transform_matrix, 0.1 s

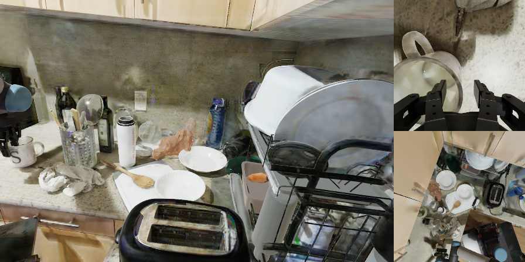R 132 517 87, 2 5 -100, -42 -90 -6, 38. Camera 352 -403 519, 51 77 -39, 85 -51 10
matrix: 0.905 -0.424 0.024 0.132 -0.424 -0.904 0.054 0.517 -0.002 -0.059 -0.998 0.087; gripper: 0.038

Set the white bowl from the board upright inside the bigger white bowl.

matrix: 0.905 -0.424 0.025 0.132 -0.424 -0.904 0.056 0.516 -0.001 -0.061 -0.998 0.119; gripper: 0.039
